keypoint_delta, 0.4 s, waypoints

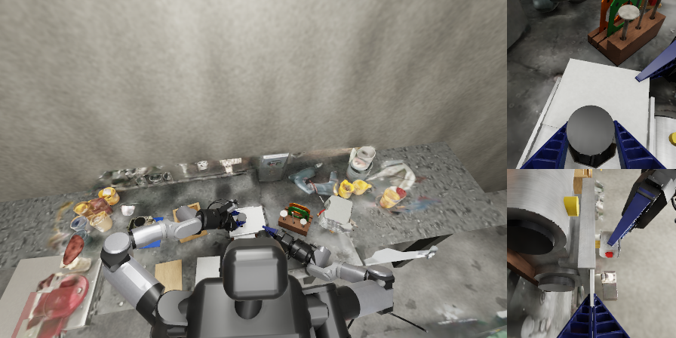R 34 1069 492, -86 2 51, -3 -100 -1, 3. L -68 1038 527, 75 56 34, 42 0 -91, 46. Camera 1155, -1 78 62, 100 1 0

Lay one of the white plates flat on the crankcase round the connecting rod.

R500501499500514501499487501 L500500500512500472487500527
